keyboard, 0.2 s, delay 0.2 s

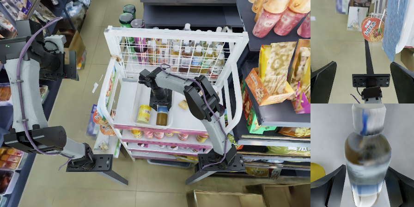R 25 861 440, 18 98 6, 98 -17 -11, 62. L -366 567 431, 0 88 48, 100 1 -1, 87. Camera 898, -1 88 48, 100 2 0

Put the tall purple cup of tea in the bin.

R> d1 r31 w2 i1 z5
